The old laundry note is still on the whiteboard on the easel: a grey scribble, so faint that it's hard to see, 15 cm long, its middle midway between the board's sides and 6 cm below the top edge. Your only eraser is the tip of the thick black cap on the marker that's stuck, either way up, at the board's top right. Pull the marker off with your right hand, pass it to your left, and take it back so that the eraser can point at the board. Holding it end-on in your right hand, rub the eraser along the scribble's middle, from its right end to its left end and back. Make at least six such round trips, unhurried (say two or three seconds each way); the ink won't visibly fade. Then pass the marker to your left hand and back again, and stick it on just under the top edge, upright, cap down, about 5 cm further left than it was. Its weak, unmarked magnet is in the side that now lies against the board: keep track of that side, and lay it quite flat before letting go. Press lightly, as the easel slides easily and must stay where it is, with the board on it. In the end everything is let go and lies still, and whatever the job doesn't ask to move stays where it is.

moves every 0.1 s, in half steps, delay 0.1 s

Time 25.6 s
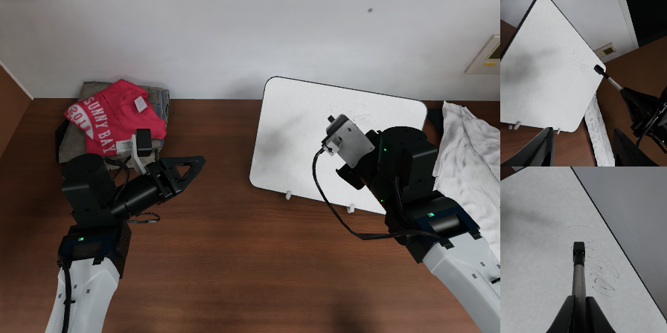C561 R550628339485546587568441543009 L474627323574517565542413473039

R559506529486542541500 L496518494508502510500
R560506531486542541500 L498520496
R560506531486542541500 L498520496
R558508531488540539500 L498520496
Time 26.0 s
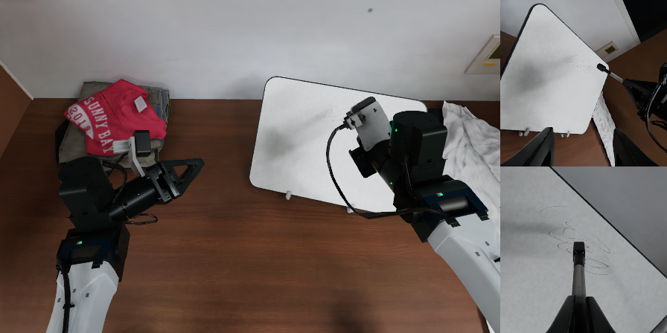C561 R560629344495552585585458531009 L473627323574516565545417469039

R558508531488540539500 L498520496
R551510530488540539500 L500516498
R547510528488542539500 L500510498
R539512524488542539500 L500506500
